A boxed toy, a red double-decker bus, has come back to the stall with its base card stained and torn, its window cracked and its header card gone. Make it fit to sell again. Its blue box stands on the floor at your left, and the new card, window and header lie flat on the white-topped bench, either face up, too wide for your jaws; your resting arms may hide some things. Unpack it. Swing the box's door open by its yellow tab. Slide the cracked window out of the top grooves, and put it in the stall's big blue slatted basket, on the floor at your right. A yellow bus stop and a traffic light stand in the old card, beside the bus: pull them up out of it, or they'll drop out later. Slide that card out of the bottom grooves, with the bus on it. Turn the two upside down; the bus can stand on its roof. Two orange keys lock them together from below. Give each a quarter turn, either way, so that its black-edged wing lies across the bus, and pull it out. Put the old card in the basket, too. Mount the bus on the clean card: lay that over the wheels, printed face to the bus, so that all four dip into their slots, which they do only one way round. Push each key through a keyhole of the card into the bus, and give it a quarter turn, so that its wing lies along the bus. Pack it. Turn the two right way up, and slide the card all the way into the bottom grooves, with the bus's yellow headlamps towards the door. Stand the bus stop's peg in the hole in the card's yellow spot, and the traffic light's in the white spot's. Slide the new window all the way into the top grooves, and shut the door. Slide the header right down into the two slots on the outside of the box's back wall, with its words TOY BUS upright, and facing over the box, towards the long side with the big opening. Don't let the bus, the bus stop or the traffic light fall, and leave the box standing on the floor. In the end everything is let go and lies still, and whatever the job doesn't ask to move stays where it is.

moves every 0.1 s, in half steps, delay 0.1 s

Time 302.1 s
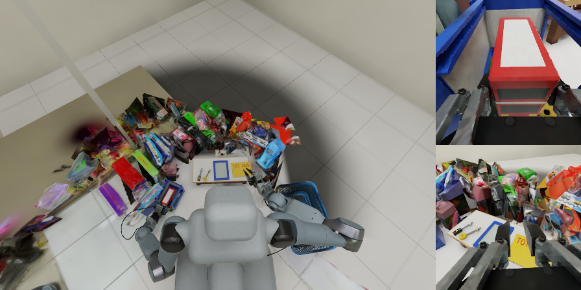C562 R541822376450537579585501553020e644754268 L406892346536537586592501461050e430806236

L510500515
L512500518e492498499
L507500509e490496497
L507500507
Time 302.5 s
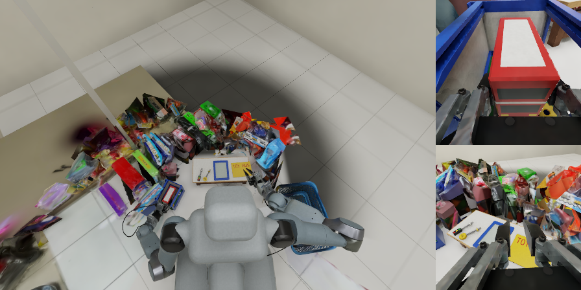C562 R541822376450537579585501553020e644754268 L407892349536537586592501461050e430806237

L507500509
L508500513
L508500513
L507500507
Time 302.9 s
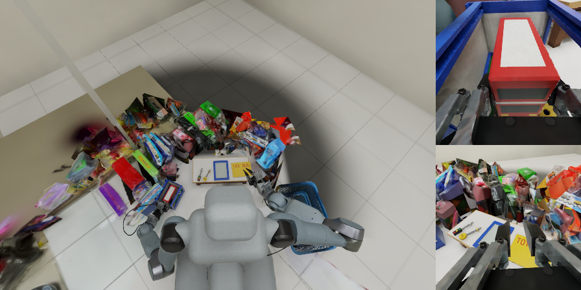C562 R541822376450537579585501553020e644754268 L408892351536537586592501461050e430806237

L504500503
L504500503
L504500503
L504500503
L504500503
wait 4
L500500498500500500514
L500500498500500500509
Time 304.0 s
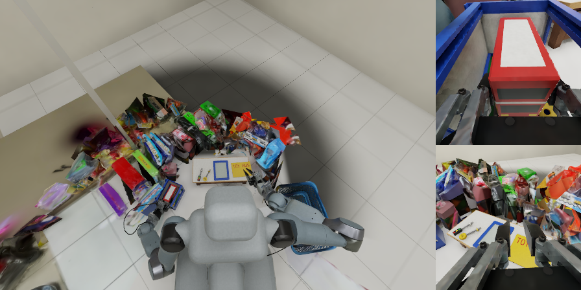C562 R541822376450537579585501553020e644754268 L408892352536537586592501461050e430806238

L500500500500500500507
hold
hold
L499502496
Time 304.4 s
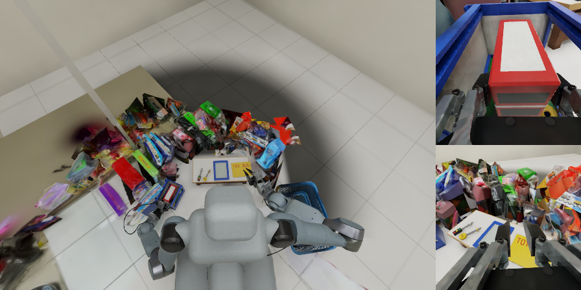C562 R541822376450537579585501553020e644754268 L409892352536536586592501460058e430806237

L491494475
L482484455
L474482442
L473480444
L471464428
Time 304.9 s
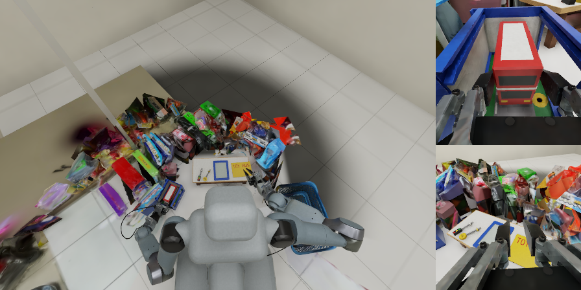C562 R541822376450537579585501553020e644754268 L405888343537536586592501461058e430802230

L470450409
L505430436502498500500
L544412476504498499500
L570402501508500497500e528448425
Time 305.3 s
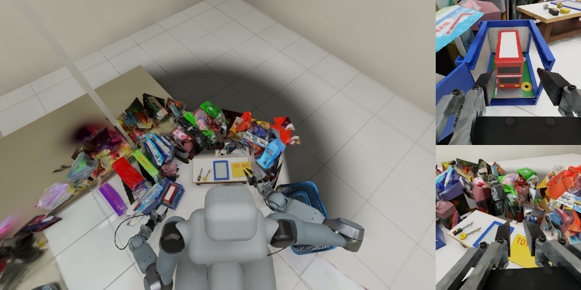C562 R541822376450537579585501553020e644754268 L407875332536535587592500462058e432795217

L570402507508500497500e515442431
L575436514504504497485
L567460527506504497485
L560472532506502497489
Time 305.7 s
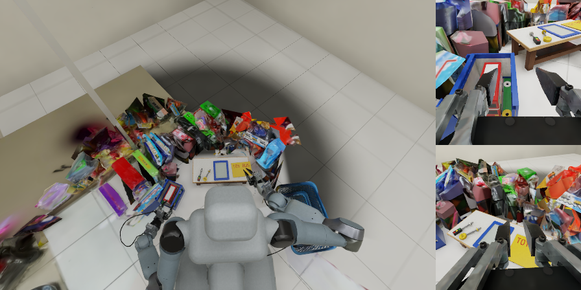C562 R541822376450537579585501553020e644754268 L420860336537529588592500461046e436788208

L539484521e479482489
L541490526504500499500e467484493
L553496529504504499500
L565494539504504497500
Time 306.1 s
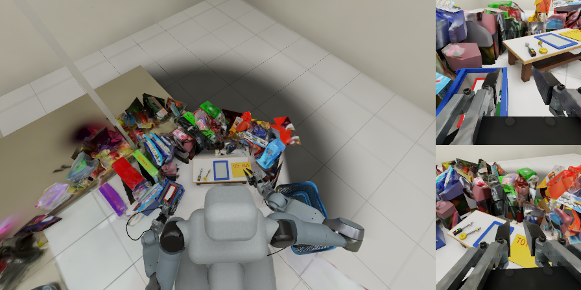C562 R541822376450537579585501553020e644754268 L430857342538525589592500461043e435788208

L540494532
L542496530504502499500e479502509
L548500535504500499500e472504512
L563500539504504497500
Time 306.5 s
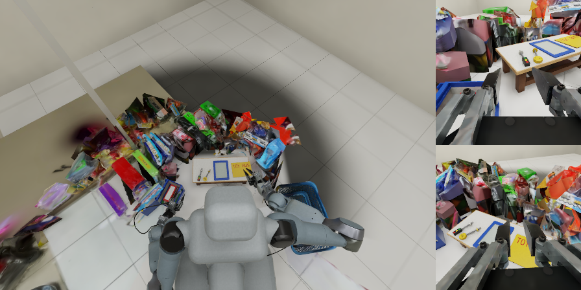C562 R541822376450537579585501553020e644754268 L439856350538522590592501461043e435790210

L545500526504504497500
L538504529504500497500
L548512537504500499500e489516525
L561508543504502497500e482520530
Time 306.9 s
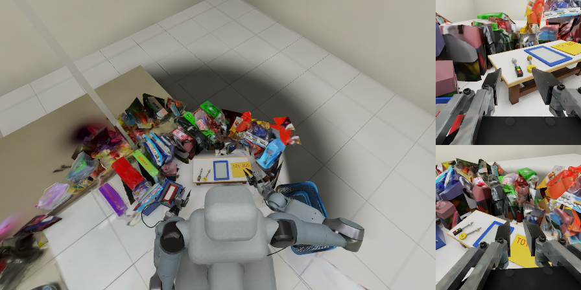C562 R541822376450537579585501553020e644754268 L449856357539517590592500460043e435794214

L543508526
L541512526504502499500
L548518535504500499500
L555516540504500497500e493524537
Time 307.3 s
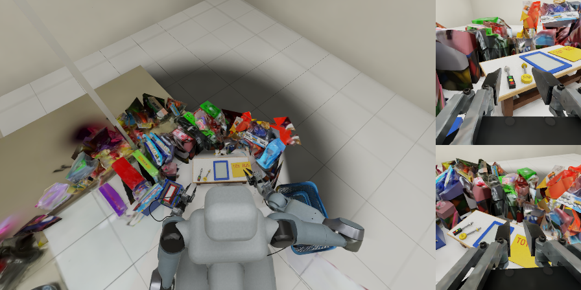C562 R541822376450537579585501553020e644754268 L459857364541513590591501459043e434798220

L538512529e476514531
L528524516
L523532511500502500500
L519532511
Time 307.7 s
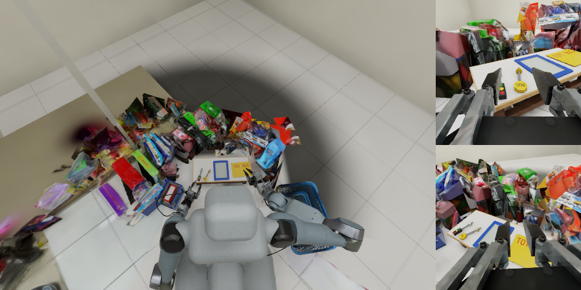C562 R541822376450537579585501553020e644754268 L465860369541511590591501458043e433801226

L515530508e487510522
L511524506e479506519
L510520503
L508516503
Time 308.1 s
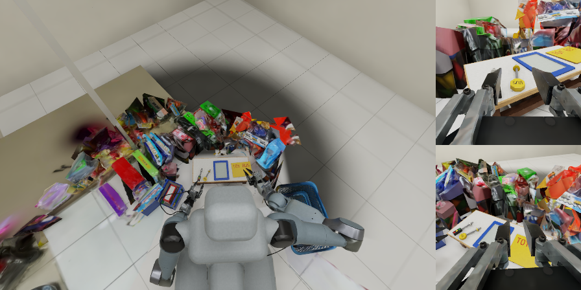C562 R541822376450537579585501553020e644754268 L468864371542511590591501458043e432803230

L505516505500500498500
L508516503e490504515
L508518503e486502514
L504514499
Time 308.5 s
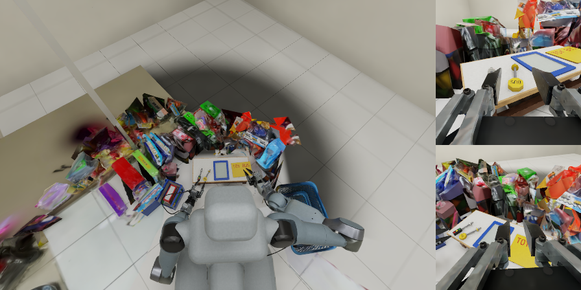C562 R541822376450537579585501553020e644754268 L470866373542510590591500458043e432804232

L500508498
L496506497
L496506497
L496506497
L496506497
L496504497
L496504497
L498504500
L498504500
L498504498
L498504498
L498504498
L498504498
L498502498
hold
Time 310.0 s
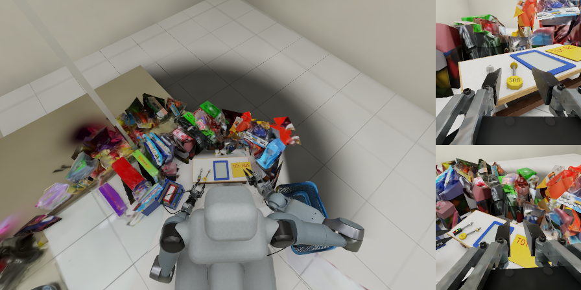C562 R541822376450537579585501553020e644754268 L470867372542510590591500458043e431805234

hold
L501522508
L504540515500504500500
L508544517
L504536515
L507528509500502500500e494508529
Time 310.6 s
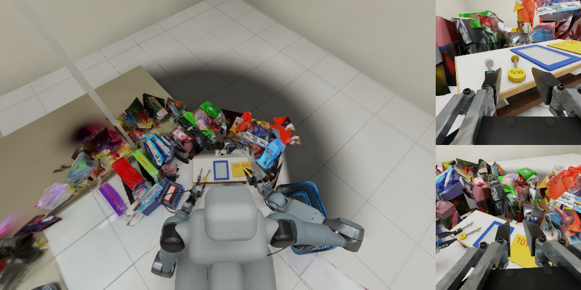C562 R541822376450537579585501553020e644754268 L471874375543510590590500457043e432807239

L505520505e487504520
L505514509
L507510511
L506506513
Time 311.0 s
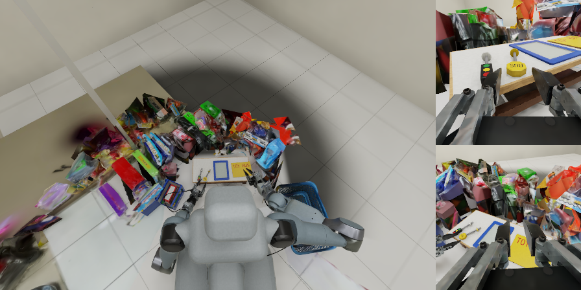C562 R541822376450537579585501553020e644754268 L472877377544510589590500456043e431809243

L506506513
L508508513
L509508511
L505504505e493500509
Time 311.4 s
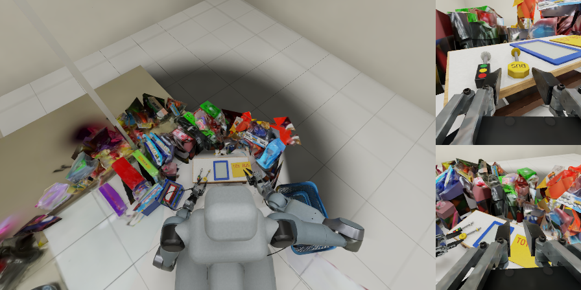C562 R541822376450537579585501553020e644754268 L473878380544510589590500456043e432809245

Le489498505
L502502498498502502495
L502502498498502500495
L500502498500502500490
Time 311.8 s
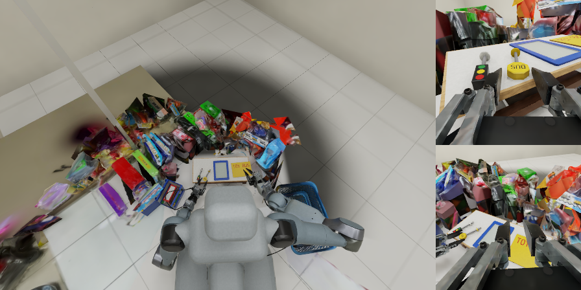C562 R541822376450537579585501553020e644754268 L473878380544510589590500455040e431809246

L500502498500500500490
L500502500500500500490
L502502500500500500490
L502502498500500500490
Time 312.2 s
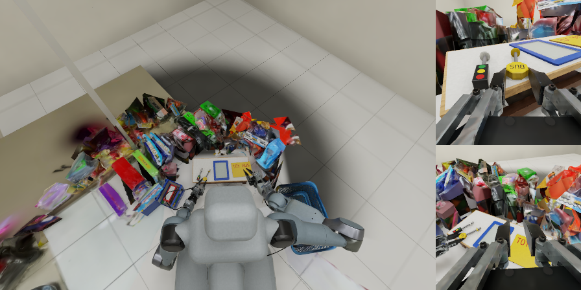C562 R541822376450537579585501553020e644754268 L473878380544510589590500455030e431809246

L502502498500500500495
L502502498500500500495
L502502500500500502495
L502502500500500502505
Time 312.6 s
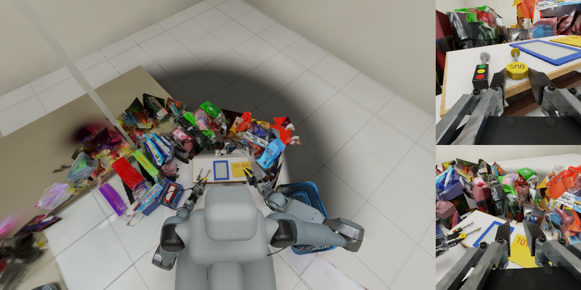C562 R541822376450537579585501553020e644754268 L473878380544510589590501456030e430809246

hold
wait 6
L499454496498502502500
L495408495497502504500
L479402491500504518500
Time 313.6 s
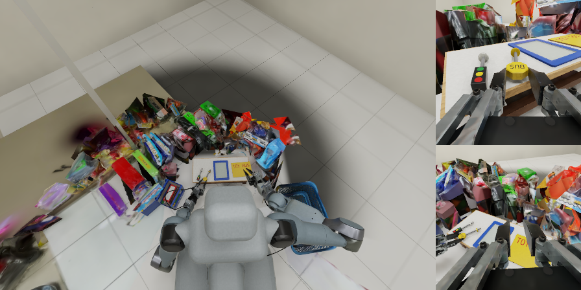C562 R541822376450537579585501553020e644754268 L473872378545514588589501455030e427806241

L468426484496506530500
L461444479493506533500
L464450479493506535500
L466454479493506535500
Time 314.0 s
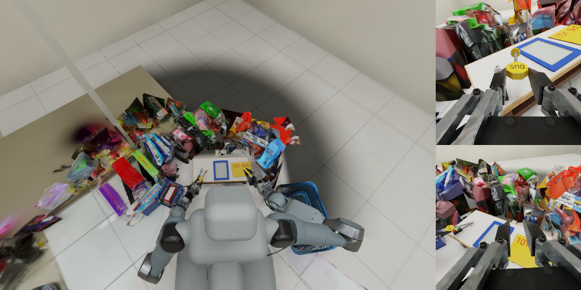C562 R541822376450537579585501553020e644754268 L465863374543531585585520450030e416797232

L466454479493508533500
L464458479491510533500
L464460479491510533500
L466464479491512533500
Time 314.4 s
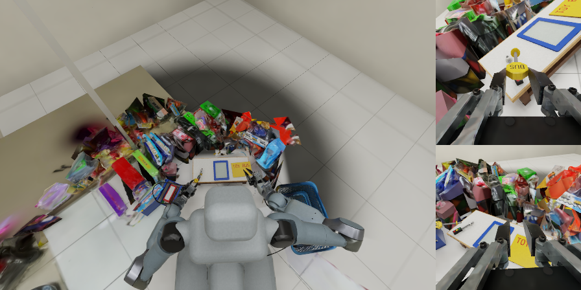C562 R541822376450537579585501553020e644754268 L457857369537548579574536444030e404787228

L469466478490514533500
L466468479490516531500
L468470480490516531500
L466476479488516531500
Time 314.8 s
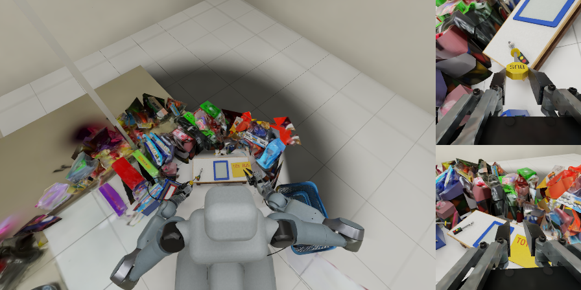C562 R541822376450537579585501553020e644754268 L449853363531564570558546433030e393776231

L469476478488518529500
L466478479488520529500
L467480477486520528500
L466482479486522528500
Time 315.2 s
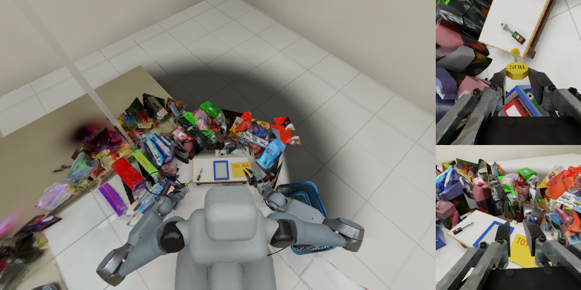C562 R541822376450537579585501553020e644754268 L441851358524577559538548421030e382765237

L466484479484522528500
L464488479484522526500
L466488481485524524500
L464494479483524524500
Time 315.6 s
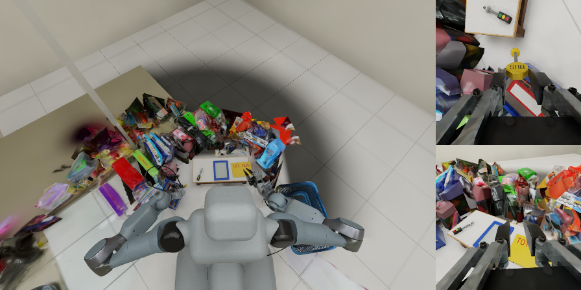C562 R541822376450537579585501553020e644754268 L434849352516588545515543411030e374752248

L464494479483524524500e477450553
L462498479481524522500e481454552
L465500477479524521500
L461502479479526521500
